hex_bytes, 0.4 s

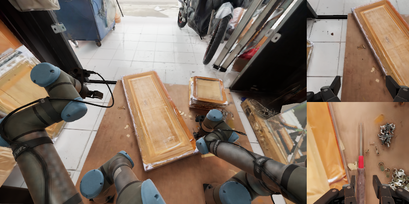R 350 901 387, 1 100 0, 99 -1 13, 36. L -325 518 455, 3 87 49, 100 0 -6, 87. Camera 954, 0 77 63, 100 0 0

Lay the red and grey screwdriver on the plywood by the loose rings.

80A80882A80080080095A800800800800800800014
